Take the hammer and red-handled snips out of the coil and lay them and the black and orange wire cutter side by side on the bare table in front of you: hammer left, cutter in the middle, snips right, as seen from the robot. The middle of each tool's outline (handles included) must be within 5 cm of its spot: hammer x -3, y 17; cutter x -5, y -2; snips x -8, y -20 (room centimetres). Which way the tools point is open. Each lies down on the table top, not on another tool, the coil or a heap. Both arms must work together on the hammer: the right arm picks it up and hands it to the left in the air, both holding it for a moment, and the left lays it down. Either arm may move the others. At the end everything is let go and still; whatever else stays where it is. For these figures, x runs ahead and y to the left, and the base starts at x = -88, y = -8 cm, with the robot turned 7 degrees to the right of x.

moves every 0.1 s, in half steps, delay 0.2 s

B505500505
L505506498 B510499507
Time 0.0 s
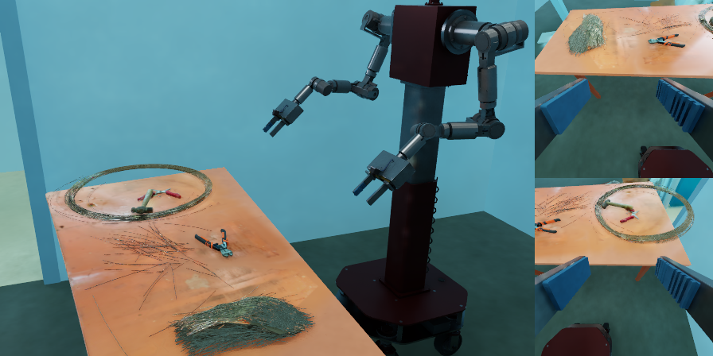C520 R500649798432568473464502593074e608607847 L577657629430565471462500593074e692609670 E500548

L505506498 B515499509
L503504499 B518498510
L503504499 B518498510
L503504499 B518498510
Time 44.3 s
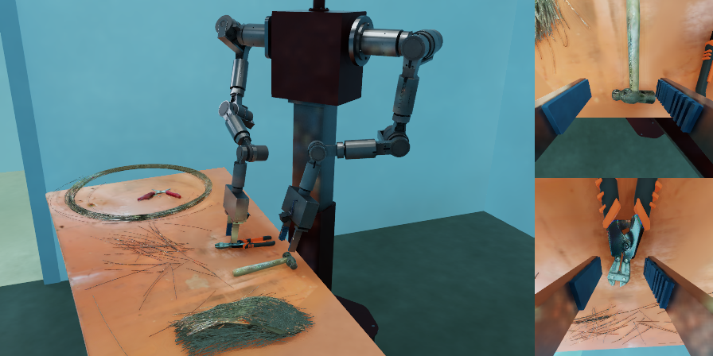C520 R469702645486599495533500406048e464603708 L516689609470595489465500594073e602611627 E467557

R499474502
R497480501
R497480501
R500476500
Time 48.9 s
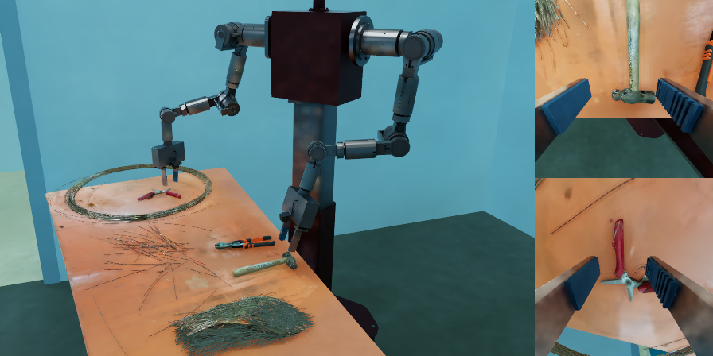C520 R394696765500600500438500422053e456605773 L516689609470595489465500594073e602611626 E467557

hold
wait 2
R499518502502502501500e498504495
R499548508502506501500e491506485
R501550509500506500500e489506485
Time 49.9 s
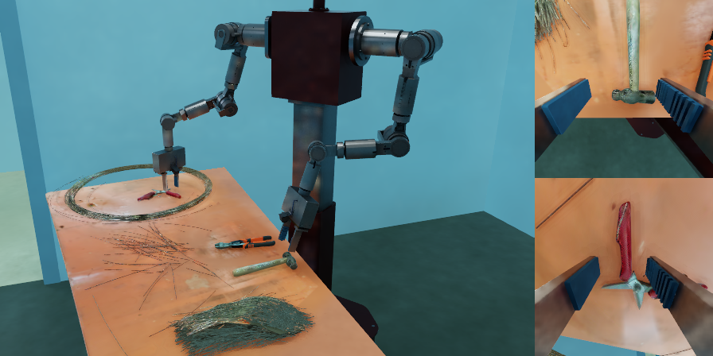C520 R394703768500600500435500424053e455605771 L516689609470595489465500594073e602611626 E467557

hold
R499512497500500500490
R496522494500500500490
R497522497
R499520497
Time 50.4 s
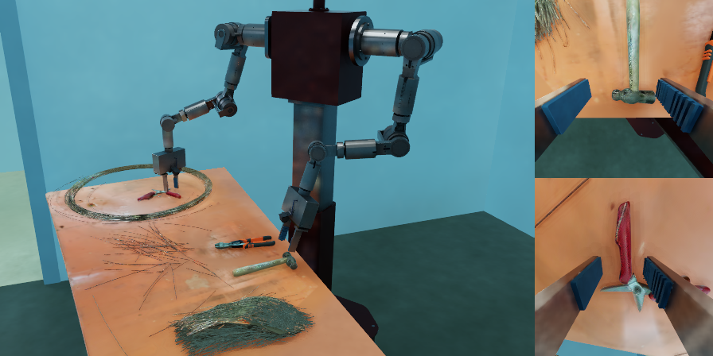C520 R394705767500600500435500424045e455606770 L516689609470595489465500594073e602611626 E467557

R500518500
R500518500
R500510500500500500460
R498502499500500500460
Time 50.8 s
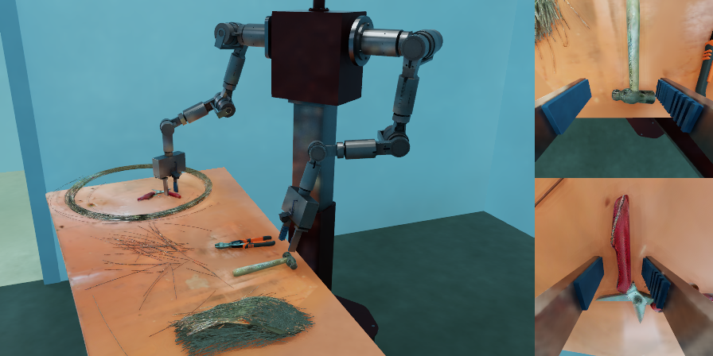C520 R394709767500600500435500424044e453606769 L516689609470595489465500594073e602611626 E467557

R500502500500500500480
R500502500500500500485
R500500500500500500485
R500500500500500500485
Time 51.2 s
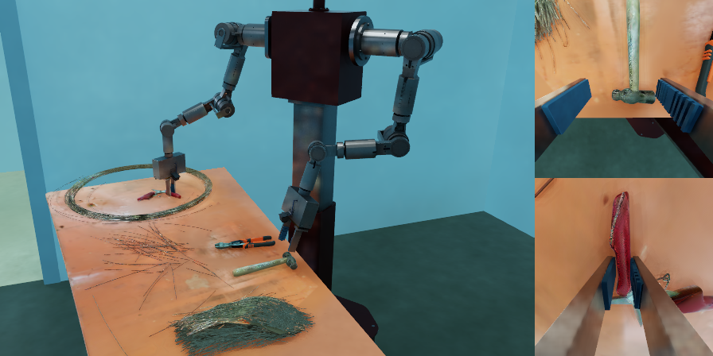C520 R394710766500600500435500424016e453606768 L516689609470595489465500594073e602611626 E467557

R500490500
R500478500
R501474503
R501474503
R500474500
R500474500
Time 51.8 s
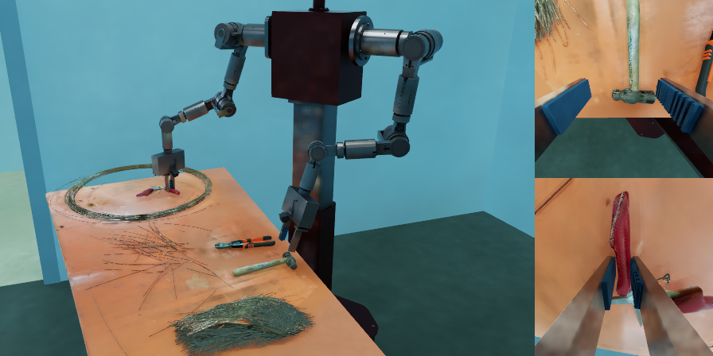C520 R393705767500600501435500424016e454606770 L516689609470595489465500594073e602611626 E467557

R500474500
R502474501
R502474501
R500474500
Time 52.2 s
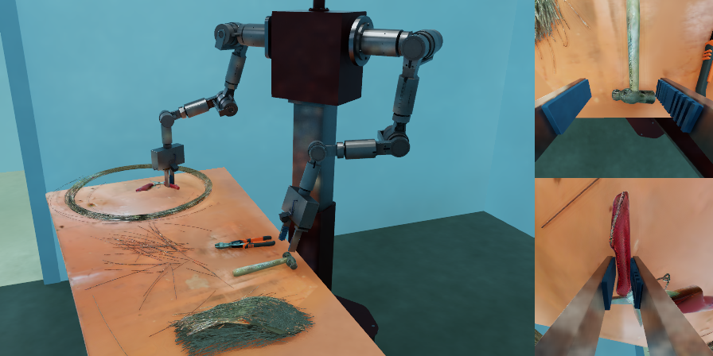C520 R393700767500600501435500424016e455605772 L516689609470595489465500594073e602611626 E467557

R500474500
R502472501
R500484500
hold
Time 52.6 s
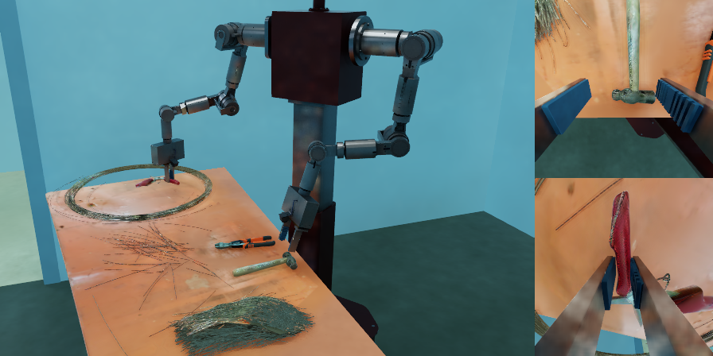C520 R393693766500600500435500424016e456605773 L516689609470595489465500594073e602611627 E467557

hold
hold
R501502498e500500500
R503504488e500502500
R505504476503498499490e499502497
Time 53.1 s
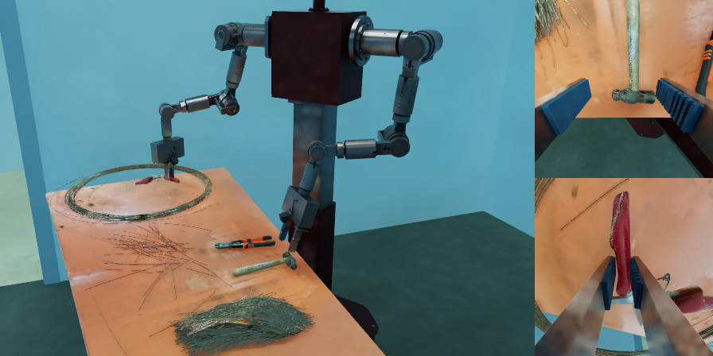C520 R393692766500600500435500424016e457605774 L516689609470595489465500594073e602611626 E467557

R509506463504498500490e498502495
R513506451506498500490e500504494
R522508440507496499490e499504491
R527510429506494500490e498504488
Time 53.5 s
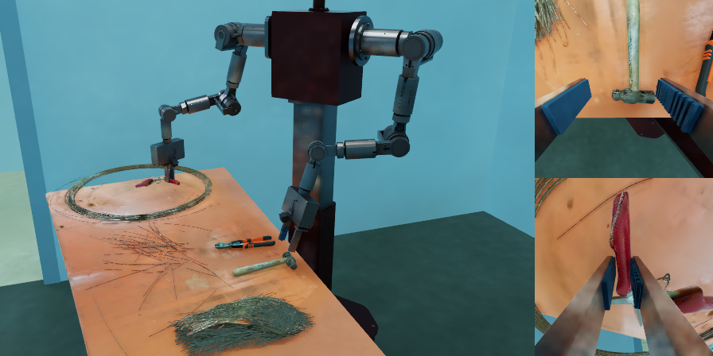C520 R395693760500600503435502424016e456605773 L516689609470595489465500594073e602611626 E467557

R536512422506494500490e501504487
R546514415506494500490e502506486
R554512410504494502490e502506484
R567512404503492503490e504506484
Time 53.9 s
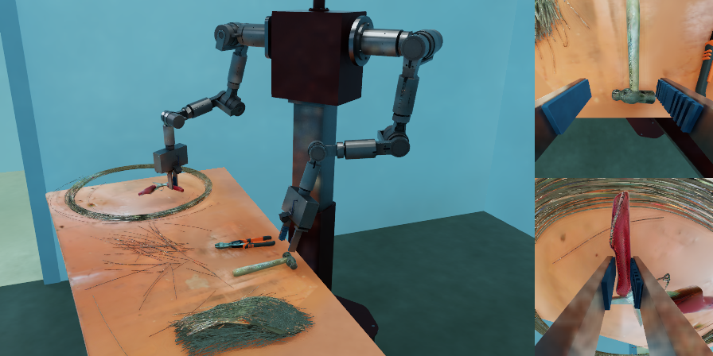C520 R402695745500600508438506422016e456605771 L516689609470595489465500594073e602611626 E467557

R580512405501492503490e505506483
R591510405499492502490e506506481
R599508411499494502490e504506480
R608508417497492501490e506506479
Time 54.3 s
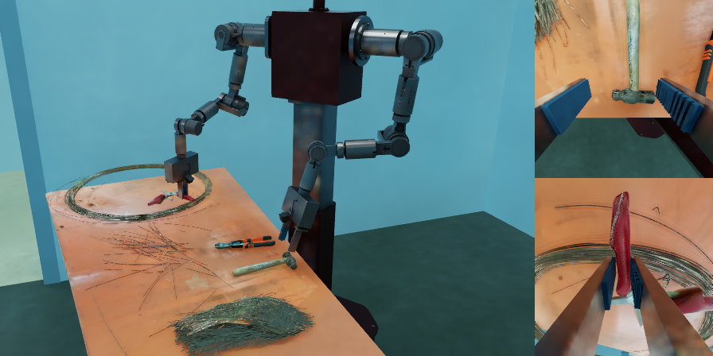C520 R417697724497600509441506420016e457606767 L516689609470595489465500594073e602611626 E467557

R612504427496492500490e508506481
R617502436494492498490e508506481
R617500446494492498490e510506480
R613498458494494498490e509506482
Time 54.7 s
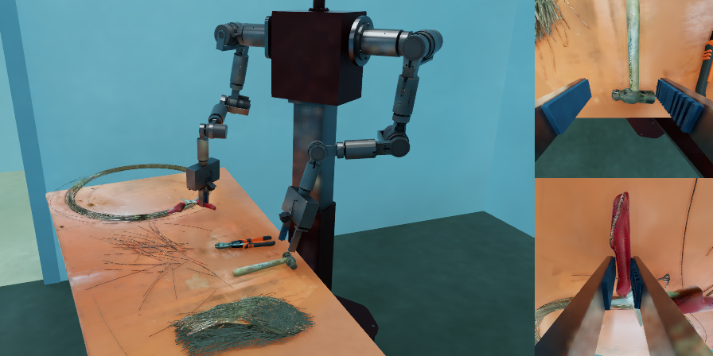C520 R437698709496600508444504417016e458607763 L516689609470595489465500594073e602611626 E467557

R607496466494496498490e509506484
R596494477494496498490e508504486
R584494485497496497490e509504489
R565494490497496497490e506504490
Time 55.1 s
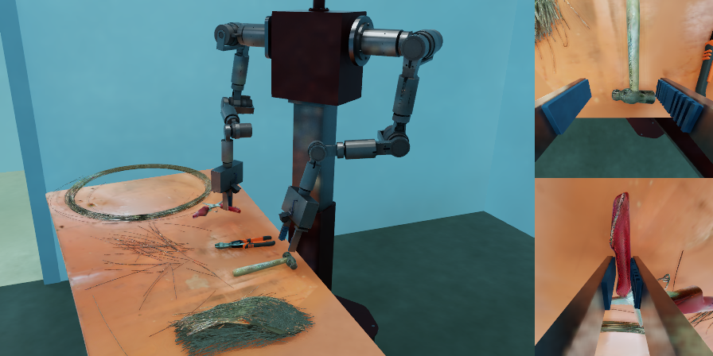C520 R464697698498600503447501415016e460608759 L516689609470595489465500594073e602611626 E467557

R549496492e505502493
R529498497e504502495
R512500498e500502500
hold
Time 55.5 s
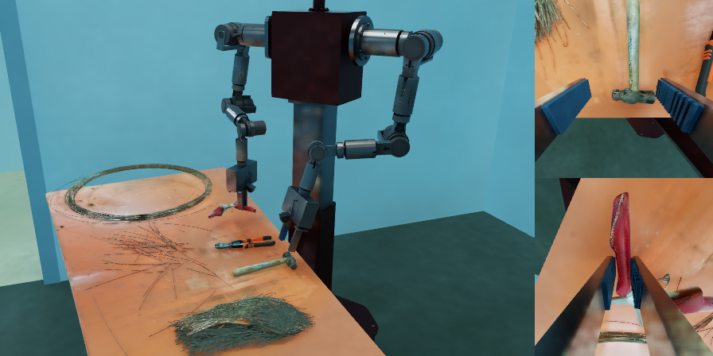C520 R476696696500600501449501414016e462609757 L516689609470595489465500594073e602611626 E467557

hold
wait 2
R500512500
R501524498
R501520498
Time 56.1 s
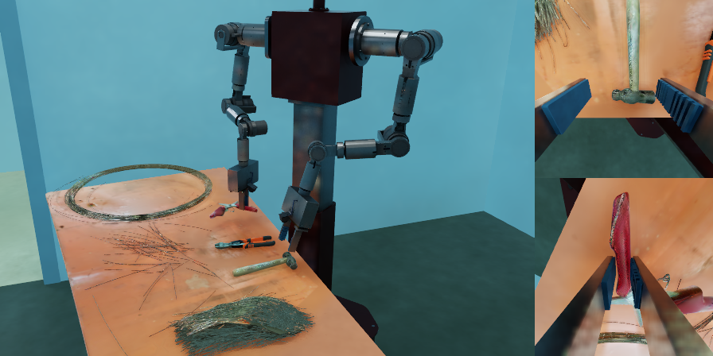C520 R477696696500600501449501414016e462609757 L516689609470595489465500594073e602611626 E467557

R501520498
R500526500e514502503
R500520500498500499490e516502504
R501518498
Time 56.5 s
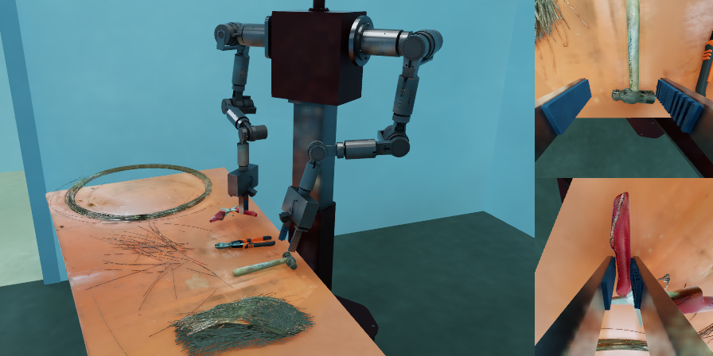C520 R477700696499600501449500414016e462609756 L516689609470595489465500594073e602611626 E467557

R500526500
R500520500
R503514499
R500516500
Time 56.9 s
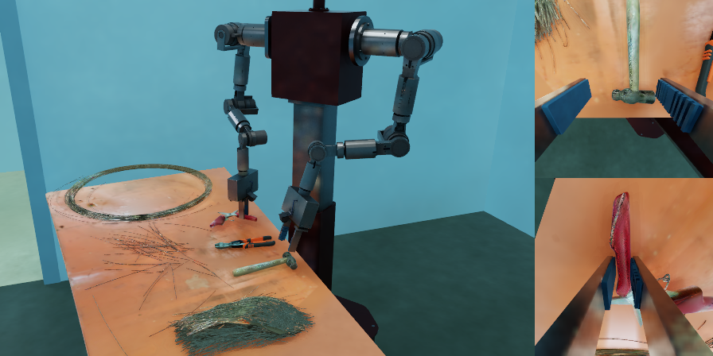C520 R477705696500600500449500414016e464609756 L516689609470595489465500594073e602611626 E467557

R500516500
R501516498
R501510498e511502500
Re512502503
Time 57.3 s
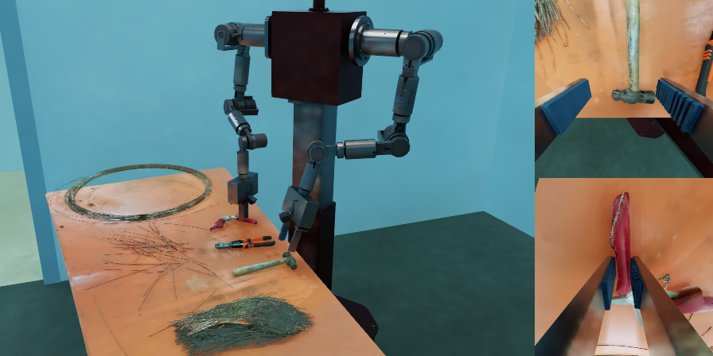C520 R477709696500600500449500414016e464609755 L516689609470595489465500594073e602611626 E467557

R500500500500500500523
R500500500500500500523
R500502500500500500512
hold
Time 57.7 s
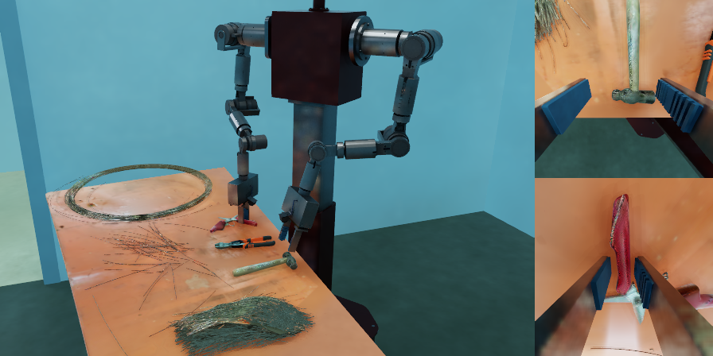C520 R477709695500600500449500414032e466610755 L516689609470595489465500594073e602611626 E467557

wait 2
R500488500
R500476500
R500474500
R499476502
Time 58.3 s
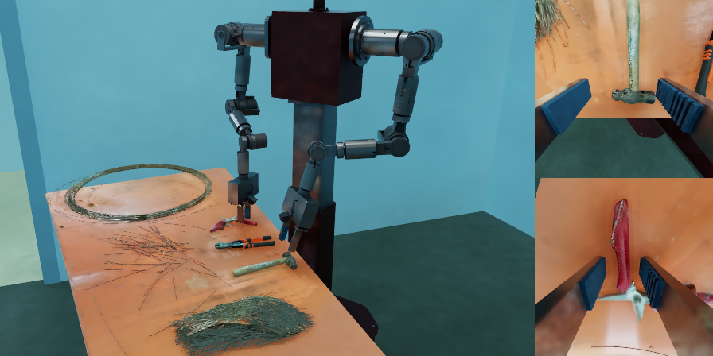C520 R477708695500600500449500414038e466610755 L516689609470595489465500594073e602611626 E467557

R498476506500500500509
R496476509500500500509
R496476509
R497478507
